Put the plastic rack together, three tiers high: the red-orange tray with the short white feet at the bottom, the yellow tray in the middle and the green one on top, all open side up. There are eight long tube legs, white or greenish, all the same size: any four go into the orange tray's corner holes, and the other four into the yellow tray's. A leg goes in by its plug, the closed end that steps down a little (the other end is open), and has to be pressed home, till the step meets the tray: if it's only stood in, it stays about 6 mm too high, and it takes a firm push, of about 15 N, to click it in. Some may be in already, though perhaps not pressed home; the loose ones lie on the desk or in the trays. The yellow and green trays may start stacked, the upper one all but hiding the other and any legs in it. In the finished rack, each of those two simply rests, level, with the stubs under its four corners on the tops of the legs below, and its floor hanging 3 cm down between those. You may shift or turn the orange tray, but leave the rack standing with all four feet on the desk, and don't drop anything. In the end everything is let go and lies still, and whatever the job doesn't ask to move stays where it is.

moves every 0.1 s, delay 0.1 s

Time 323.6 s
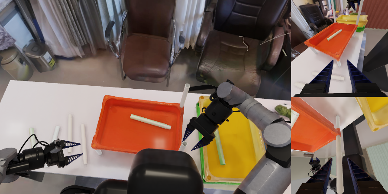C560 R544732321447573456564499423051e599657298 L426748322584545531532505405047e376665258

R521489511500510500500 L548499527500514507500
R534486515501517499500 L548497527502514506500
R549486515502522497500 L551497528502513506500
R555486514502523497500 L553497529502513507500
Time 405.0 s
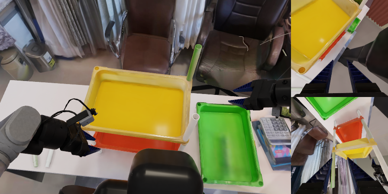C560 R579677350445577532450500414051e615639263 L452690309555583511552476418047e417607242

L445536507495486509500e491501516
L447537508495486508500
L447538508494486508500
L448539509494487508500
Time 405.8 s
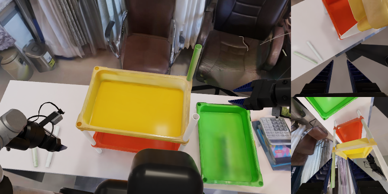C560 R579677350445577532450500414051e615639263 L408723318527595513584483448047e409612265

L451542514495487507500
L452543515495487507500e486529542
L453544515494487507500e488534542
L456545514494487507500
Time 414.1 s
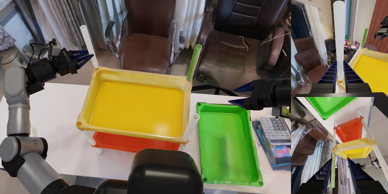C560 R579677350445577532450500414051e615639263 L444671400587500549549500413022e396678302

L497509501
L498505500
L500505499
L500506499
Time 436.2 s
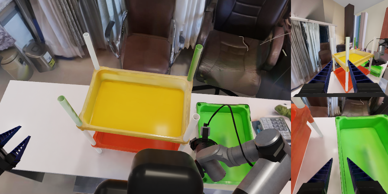C560 R570776344511573568599497488047e601669297 L400665314564483575576500435051e393659210

R502517500
R502518499
R502518499
R502515500
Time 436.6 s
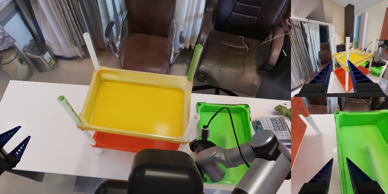C560 R571783344511573568599497488045e600674298 L400665314564483575576500435051e393659210

R501512500
R500506500500500500460e504509495
R500502500500499500460e506506494
R501501501500500500470
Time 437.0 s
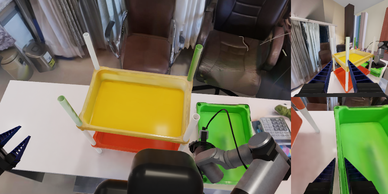C560 R571787343510573568599496489024e600678297 L400665314564483575576500435051e393659210

R501501500500500500482
R501501500500500500482
R500501499500500500482
R500499499499499498490
R501496500499497497490
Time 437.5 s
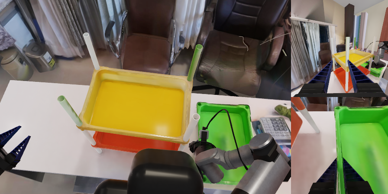C560 R571787344511573568599496489018e601678297 L400665314564483575576500435051e393659210

R500489500500497497490e506494496
R500483501e508490495
R499479501
R500476502
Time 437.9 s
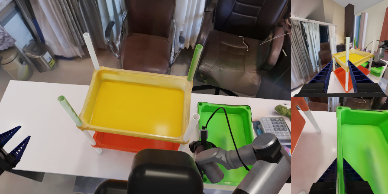C560 R571783343511573567599493492018e602676296 L400665314564483575576500435051e393659210

R500479503
R500484502
R501491502
R501496502
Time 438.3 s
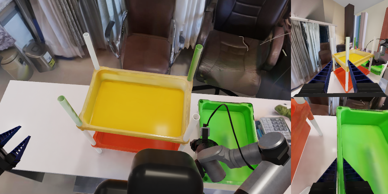C560 R571776343511573567599493492018e604670295 L400665314564483575576500435051e393659210

R501498502
R501498502
R501498502
R501498501
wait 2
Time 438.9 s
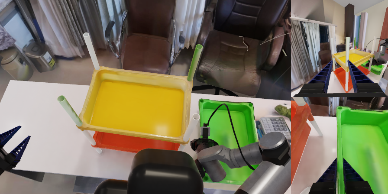C560 R571775343511573568599493492018e604670294 L400665314564483575576500435051e393659210

hold
R500496501
R499492502
R499482503
R498474504
R496462506
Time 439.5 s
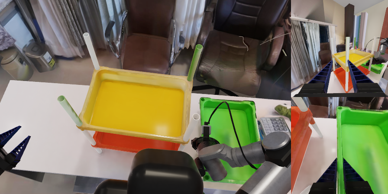C560 R572770344512573568599492492018e605665293 L400665314564483575576500435051e393659210

R496454506
R496445506
R496441505
R496439504
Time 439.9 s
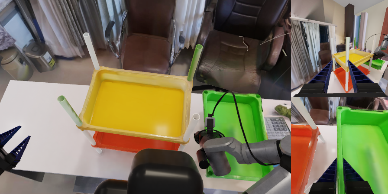C560 R572751345512573567599492491018e608652286 L400665314564483575576500435051e393659210

R497439503
R497439502
R498438501
R499438499
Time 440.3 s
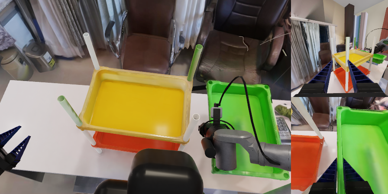C560 R572727345512574566599492492018e612640272 L400665314564483575576500435051e393659210

R500438497
R500438496502497501490
R501437496502495500490
R500437493503493500490
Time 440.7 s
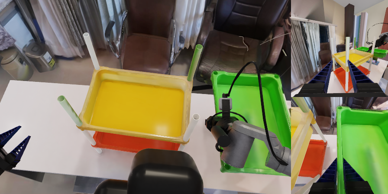C560 R573700341509574566600492496018e616638257 L400665314564483575576500435051e393659210

R500438491503492501490
R500439489502491501490
R499439487502490501490
R496439485503489501490
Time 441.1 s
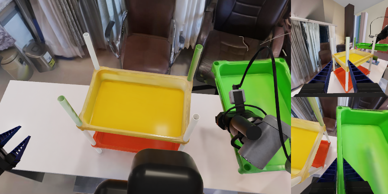C560 R573679336501574567599491509018e618639251 L400665314564483575576500435051e393659210

R495440484503487501490
R491442482502485501490
R488443480502485501490
R482445479502482501490
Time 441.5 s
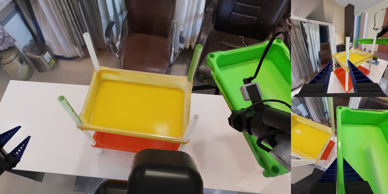C560 R570656327487574566595491529018e617637249 L400665314564483575576500435051e393659210

R478447479502481501490
R472452481502480501490
R466457482502479501490
R459464485501478501490
